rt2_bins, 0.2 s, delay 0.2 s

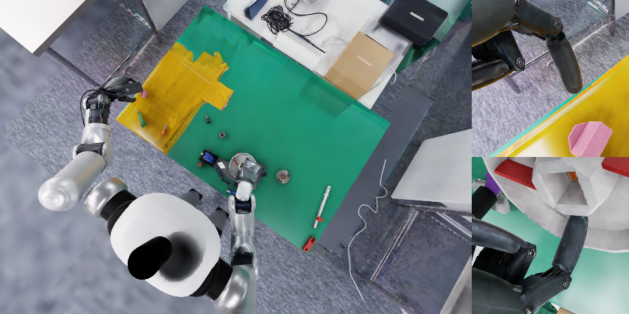R 389 -50 74, 18 2 -98, 98 11 19, 43, tips 82 127 66, 56 139 146, 33 96 74, 11 104 76, -12 113 68. L 371 594 81, 22 -31 -92, -90 -42 -8, 55, tips 54 -119 103, 2 -149 153, -10 -96 73, -31 -98 75, -50 -97 68. Camera 291 -68 1117, 11 7 -99, 59 -80 1

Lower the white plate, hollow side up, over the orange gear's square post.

0 128 128 127 128 128 128 185 128 128 128 128 128 128 128 128 128 128 128 128 128 128 128 128 128 128 128 128 128 104 128 128 128 128 128 128 128 128 128 128 128 128 128 128 128
